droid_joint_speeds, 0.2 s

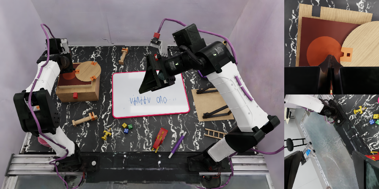R joints 37 89 114 -73 -45 21, 178 -12 389, -2 84 -54, 54 -44 -71, 91. L joints 9 99 80 -31 -2 -2, 438 377 155, 63 12 -76, 19 -98 1, 0. Camera -168 12 930, 51 -1 -86, 0 -100 1

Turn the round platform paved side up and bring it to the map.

[0.00, 0.00, 0.00, 0.00, 0.00, 0.00, 0.00, 0.29, 0.22, 0.35, -0.21, 0.56, 0.75, 1.00]
